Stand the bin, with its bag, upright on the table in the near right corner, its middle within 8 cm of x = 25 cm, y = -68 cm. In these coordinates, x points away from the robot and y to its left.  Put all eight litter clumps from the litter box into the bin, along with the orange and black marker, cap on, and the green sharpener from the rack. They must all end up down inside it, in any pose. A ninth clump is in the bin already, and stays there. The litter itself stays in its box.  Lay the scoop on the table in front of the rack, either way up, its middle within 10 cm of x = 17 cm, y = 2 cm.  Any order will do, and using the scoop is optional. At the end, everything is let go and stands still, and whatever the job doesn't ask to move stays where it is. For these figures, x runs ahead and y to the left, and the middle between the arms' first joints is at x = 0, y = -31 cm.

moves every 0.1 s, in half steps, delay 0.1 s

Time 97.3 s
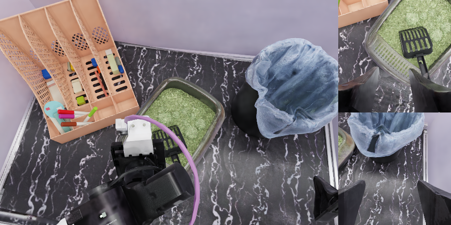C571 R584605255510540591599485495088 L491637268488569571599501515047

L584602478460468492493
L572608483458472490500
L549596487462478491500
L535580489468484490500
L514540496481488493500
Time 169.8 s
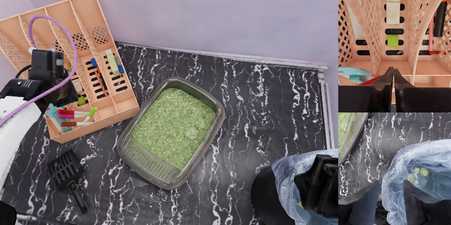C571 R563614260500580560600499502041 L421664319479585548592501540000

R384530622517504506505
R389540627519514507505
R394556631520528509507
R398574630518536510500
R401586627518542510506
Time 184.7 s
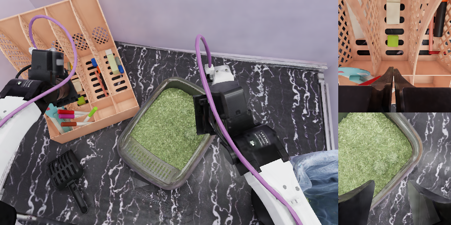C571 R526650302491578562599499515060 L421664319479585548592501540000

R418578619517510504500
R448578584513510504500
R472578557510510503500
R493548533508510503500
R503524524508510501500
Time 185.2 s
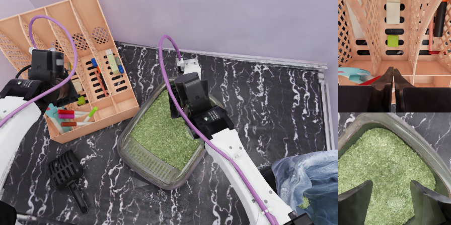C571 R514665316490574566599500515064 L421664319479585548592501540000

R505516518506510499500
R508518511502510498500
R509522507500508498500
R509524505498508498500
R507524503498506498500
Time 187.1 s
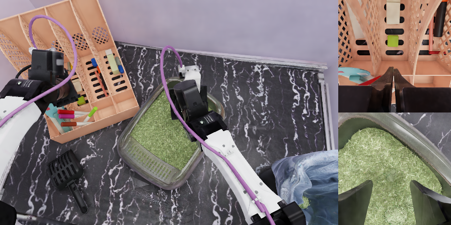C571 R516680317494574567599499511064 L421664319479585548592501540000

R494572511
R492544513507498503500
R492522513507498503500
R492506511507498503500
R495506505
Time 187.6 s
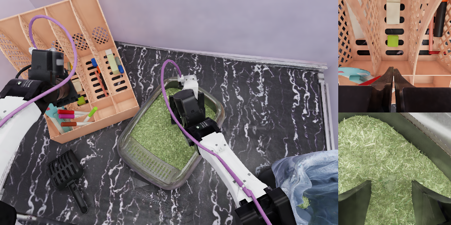C571 R515687318493573568599500511064 L421664319479585548592501540000

R496508501
R498508500
R498508498
R498508498
R498506498
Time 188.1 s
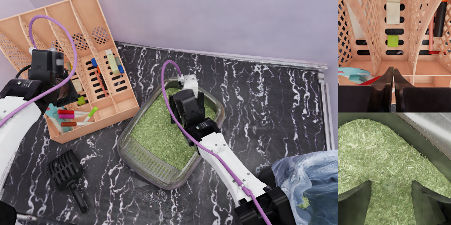C571 R515688318493572569599500511064 L421664319479585548592501540000

R498504498
R500504498
R500504498
R500504498
R500504498
R500504498
R500504498
R500504498
R500504498
R500504498
R500504498498500498460
R500504498498500498460
R502504498498500498460
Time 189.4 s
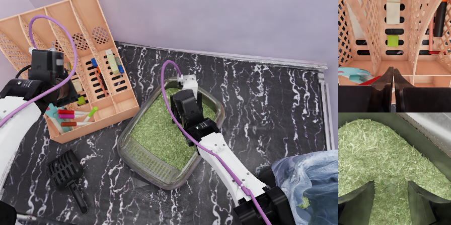C571 R515688319492572569599500511028 L421664319479585548592501540000

R501504496498500498472
R501502496498500498473
R501504496498500498473
R501502496
R501502496
R501502496
R501502496
R502502498
R502502498
R502502498
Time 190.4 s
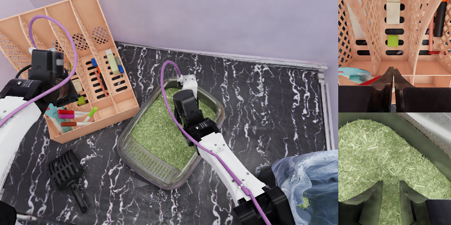C571 R515688319492572569599500511028 L421664319479585548592501540000

R502502498
R502502498
R502502498
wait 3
R502474498
R502446498
R502400498
R499354506
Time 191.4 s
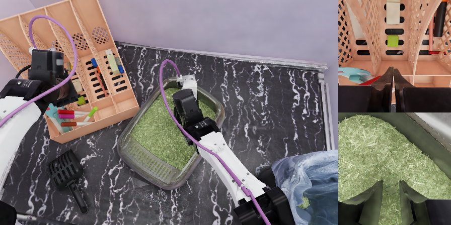C571 R516688316494576564599498512028 L421664319479585548592501540000

R498300512511502506490
R498260514518502510490
R526256484518502510490
R556262452516504510490
R587290415511504508490
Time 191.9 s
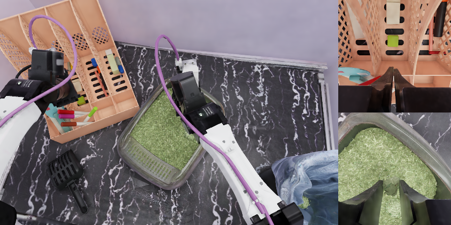C571 R517658312495577563599497512028 L421664319479585548592501540000

R605312402511504508490
R618342394509504507490
R616358394509504507490
R610366395509504507490
R606368392509502509490
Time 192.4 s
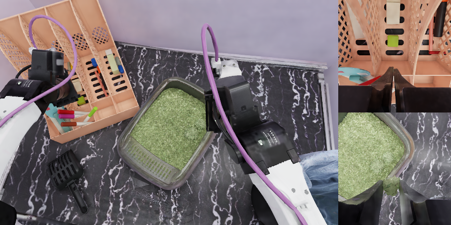C571 R537635294497578562600497509028 L421664319479585548592501540000

R607372389509504509490
R611378385509504507490
R616396380507510505490
R617410376507514505490
R623430375507524505490
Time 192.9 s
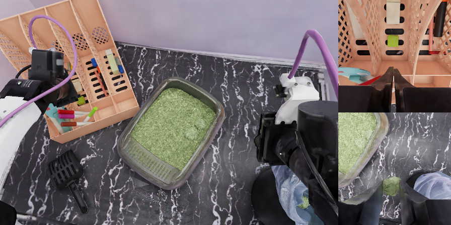C571 R559617273500579562600498502028 L421664319479585548592501540000

R627444374507530505490
R628466376507536503490
R628480382507540503490
R616522396503538504490
R604554410501534504490
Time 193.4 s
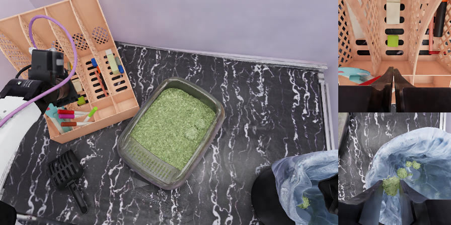C571 R587613248517581556596498473028 L421664319479585548592501540000

R567602446499520504490
R540626482503508504490
R518634516508500501490
R515630534514498498490
R516616540518498495490
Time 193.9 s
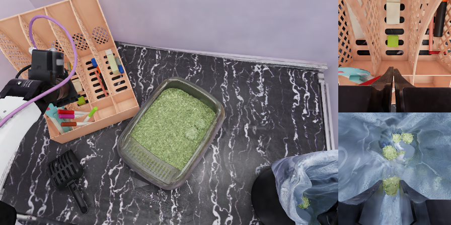C571 R593644233514592536593500464028 L421664319479585548592501540000

R516610538517500493490
R519594536517500491490
R519586534515502492490
R523578533513502490490
R525578531508504489490
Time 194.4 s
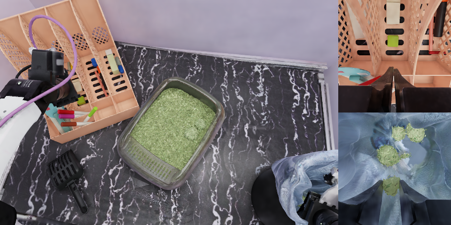C571 R592669231511595528593500464028 L421664319479585548592501540000

R525564531508504489490
R525550531510504486490
R525522535516504488514
R523504535518504487514
R521492535521506489513
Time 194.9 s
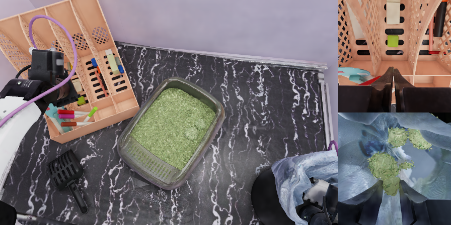C571 R593680230512597522593496465039 L421664319479585548592501540000

R519490532519504491500
R516490528517504491500
R514492526517504493500
R514492524515504494500
R511492519513504494500
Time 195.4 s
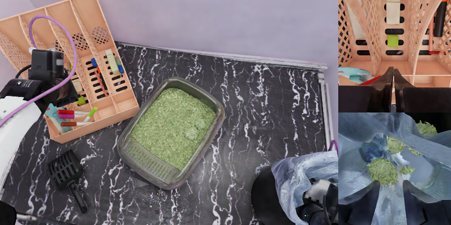C571 R594680232515595526593496464041 L421664319479585548592501540000

R508490515512504496500
R505492509508504497500
R503496504
hold
hold
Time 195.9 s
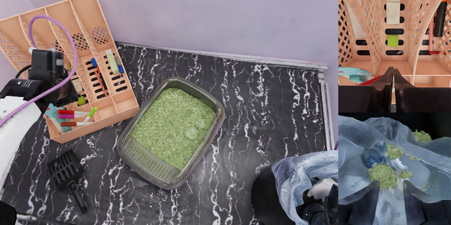C571 R595679234517594531593495463041 L421664319479585548592501540000

hold
hold
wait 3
R498474502504498501500
R497448508508498501500
R497400519518496501500
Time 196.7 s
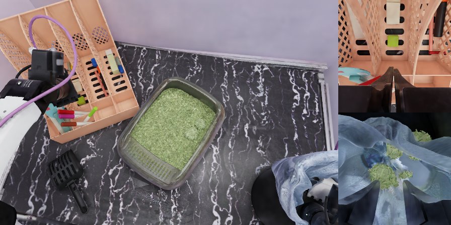C571 R595678234517594530593495462041 L421664319479585548592501540000

R496356531528494500500
R497324533532494499500
R494316525528494498500
R489318510520494499500
R488324498514494500500
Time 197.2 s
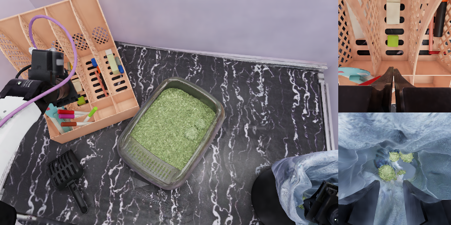C571 R598642242523583551592498462041 L421664319479585548592501540000

R476326489512492502500
R470332488510490503500
R431364512505476503500
R398392535503466504500
R360444563499454506500
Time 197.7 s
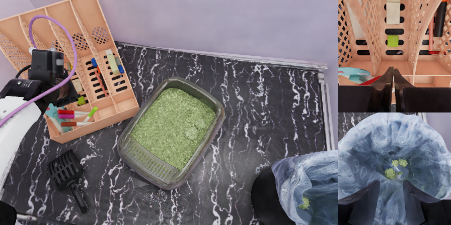C571 R591612246521575563595499470041 L421664319479585548592501540000

R351480576497454505500
R355506584496456503500
R360514593502458502500
R366520604510458503500
R367520616519458505500
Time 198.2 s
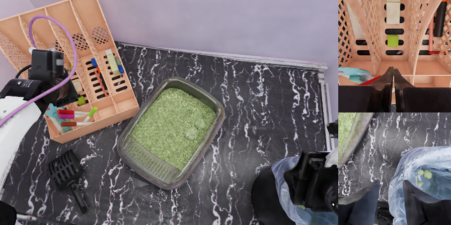C571 R562615261497580560600500504041 L421664319479585548592501540000

R368532624523456507506
R367550628523454509506
R365568627522450509508
R363570627524446511500
R359566628526444512506
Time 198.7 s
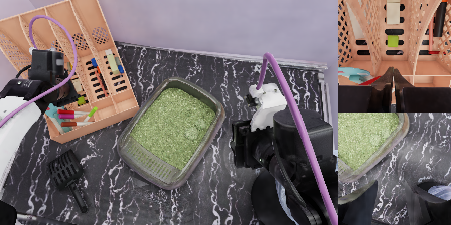C571 R539629281481577561596502528049 L421664319479585548592501540000

R357564626528442514500
R352562624528442514506
R350562621528440514500
R348554621531440516506
R346540623533438517500
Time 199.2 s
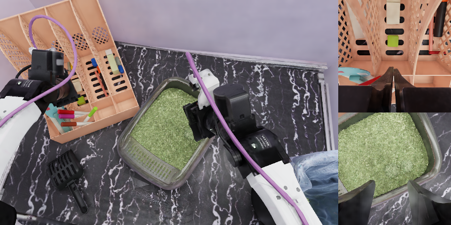C571 R517651301460573556584505553057 L421664319479585548592501540000

R355534616533442517506
R364536605533444517500
R395542570526454514500
R423546541522464513500
R450518519518474510500
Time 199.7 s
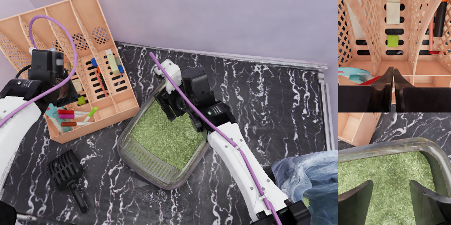C571 R499668318444566550569504572063 L421664319479585548592501540000

R462488516518480510500
R469478509515484508500
R473482506511486506500
R474484504511486506500
R474486502509486507500
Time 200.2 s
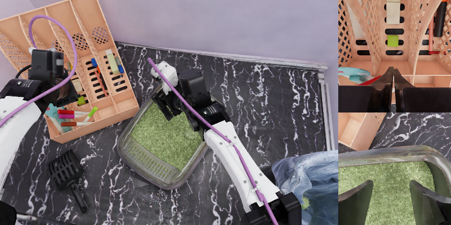C571 R496668320440562551566502575063 L421664319479585548592501540000

R476488501509488505500
R482492501505492503500
R490496501
hold
R503496504
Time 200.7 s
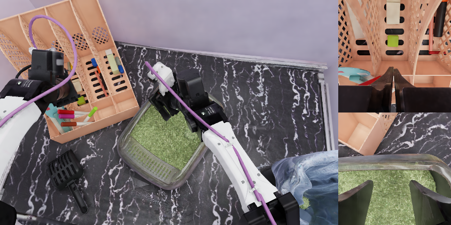C571 R493668319437560549562502578063 L421664319479585548592501540000

R503492504
R505492503
R505492503
R504494501
R504496501
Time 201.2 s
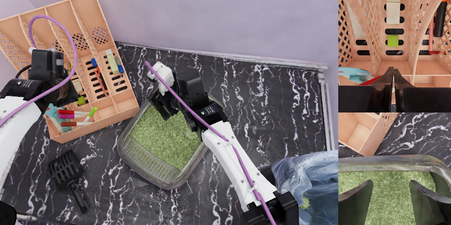C571 R493667320436560549562502578063 L421664319479585548592501540000

R504498501
R504498501
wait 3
R504528497
R504554497
R505588495
R505616493
R504612497
R502604500
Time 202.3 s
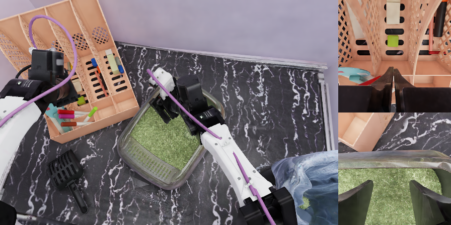C571 R494678319437560549562502578063 L421664319479585548592501540000

R502578502
R502556502
R502536502
R502530498
R503530493
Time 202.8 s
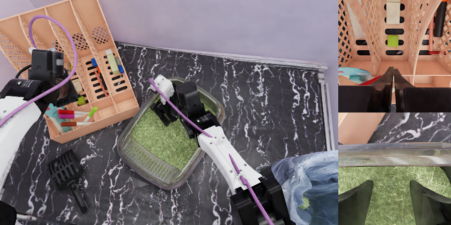C571 R493684320436558550562501578063 L421664319479585548592501540000

R505534491
R506536489
R506536489
R506534489
R505524493
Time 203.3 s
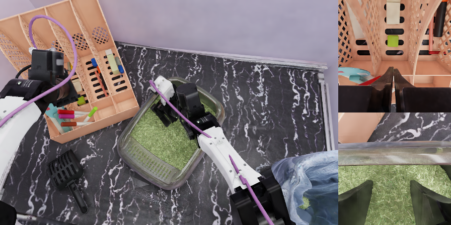C571 R494687319436559549562501578063 L421664319479585548592501540000

R502508498
R502508498
R502508498
R504508497
R504506497
R504506497
R502506498
R501506496
R502506498
R502506498
R502506498
R502506498498500498460
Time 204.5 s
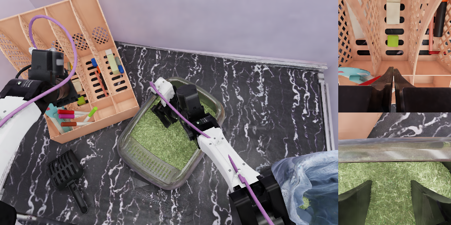C571 R494688319436559550562501578063 L421664319479585548592501540000

R502506498498500498460
R501506496498500500460
R501506494498500500476
R501506494498500500479
R501506494498500500479
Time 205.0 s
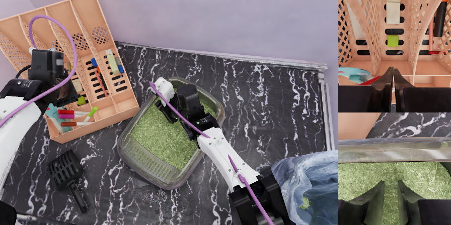C571 R494688320437559550562500578021 L421664319479585548592501540000

R501506494496500501479
R501504496
R501504494
R501506494
R499506494
R499504494
R499504494
R501504496
R501504496
R501504496
R499504494
R499504494
R499504496
R501504496
R501476496
R499448496
R499400496
R498356498
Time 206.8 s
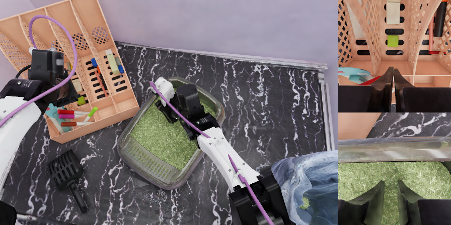C571 R494688318437561548563503578021 L421664319479585548592501540000

R500304500
R498250512517502506490
R522220501525512506490
R550212481529522506490
R588246451527534502490
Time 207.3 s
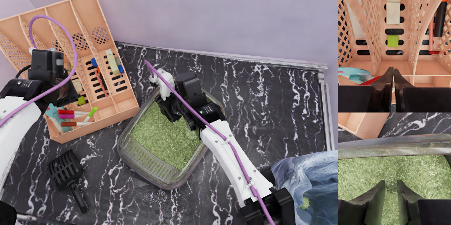C571 R498663310442569543566510574021 L421664319479585548592501540000

R614286437522544499490
R631326430518552495490
R636346434518554495490
R634350434517556493490
R634348432519556493490
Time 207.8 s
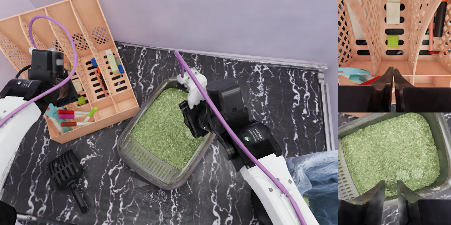C571 R519643292458575551583509555021 L421664319479585548592501540000

R633344430519556493490
R636350424517554491490
R642360419515556492490
R645370414513556490490
R647374412515556490490
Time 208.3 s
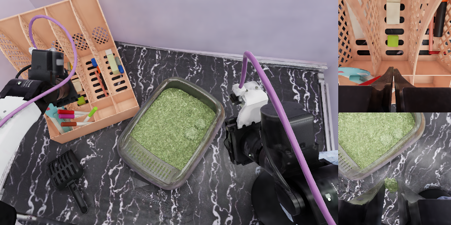C571 R543627274479580556596506526021 L421664319479585548592501540000

R651374411519556489490
R655390409521556491490
R658404406521556491490
R660424406521554489490
R658442408521552489490
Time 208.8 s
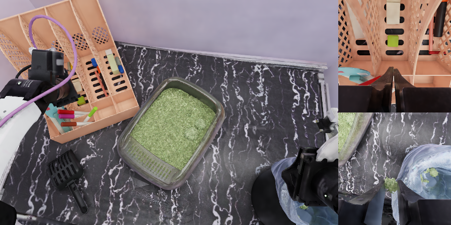C571 R575615252505583555599504485021 L421664319479585548592501540000

R644490419516544488490
R631528428510536488490
R588576463506516489490
R563596501510504486490
R539610531514492484490
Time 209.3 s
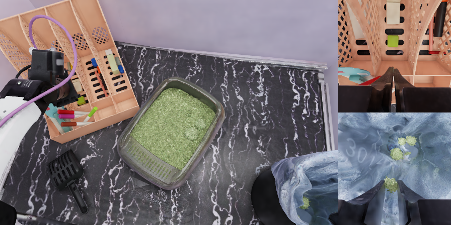C571 R592632233514591540591504459021 L421664319479585548592501540000

R533608548520490483490
R534594554523490480490
R534588554523492480490
R534574554523492478490
R536566553523492480490
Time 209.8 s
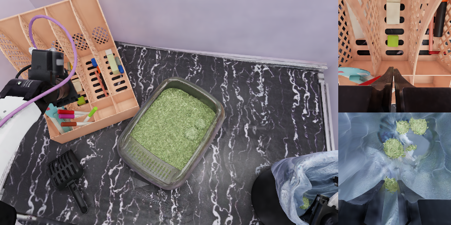C571 R590663229507596528592505460021 L421664319479585548592501540000

R536560553519492481490
R533560550516492482490
R533546548514492482490
R533534548516492482490
R536506551521494481514
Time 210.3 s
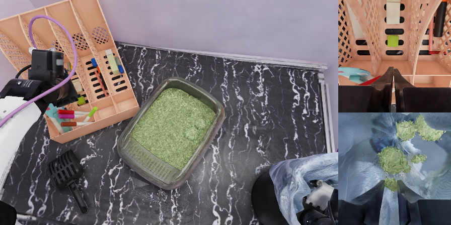C571 R589679228504598522592505461021 L421664319479585548592501540000

R536490553523494478514
R536478553525494478513
R535476549523494480500
R535476547521494481500
R535474547521494481500
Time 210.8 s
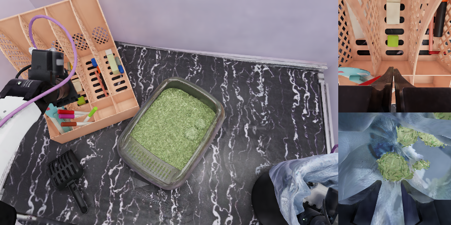C571 R589681228504597523592505461034 L421664319479585548592501540000

R533474546521494481500
R528476542520496483500
R523478535516498488500
R516482528513498492500
R509486519507500495500
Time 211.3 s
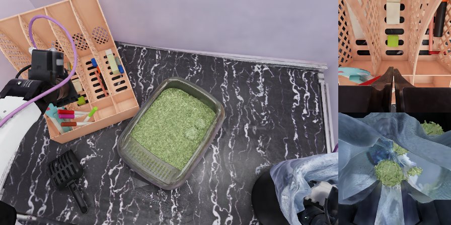C571 R593680232511595529593501464034 L421664319479585548592501540000

R504490514
R503492510
R501496506
hold
hold
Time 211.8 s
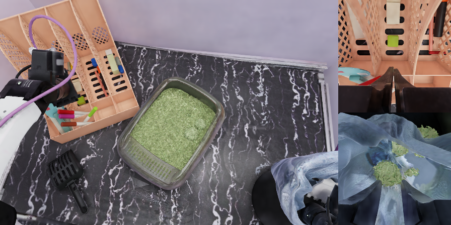C571 R594678234512594531593500464034 L421664319479585548592501540000

hold
R501474504506500499500
R501446508510500499500
R504400516518500495500
R504370514520500495500
R499352504518500495500
R493350495512500498500
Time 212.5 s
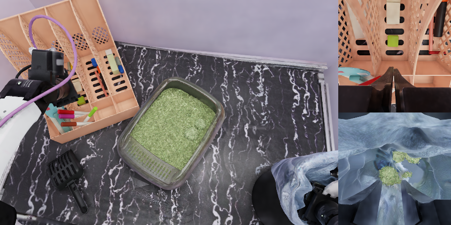C571 R597657242520585548593499464034 L421664319479585548592501540000

R489352479507500503500
R486356472501500504500
R477360469499498506500
R468366474497494507500
R432400504491482509500
